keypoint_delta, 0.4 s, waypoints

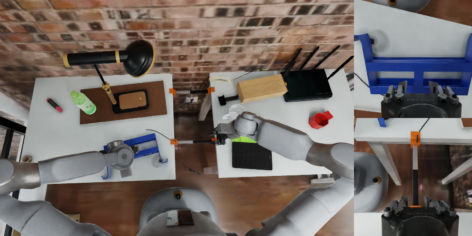R 175 1116 244, -37 93 0, -3 -1 100, 36. L -229 1066 182, -6 97 25, -97 0 -25, 50. Camera 1148, 0 95 31, 100 0 0

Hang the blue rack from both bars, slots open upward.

R500500500500500495500500504 L494551515494499498503499500
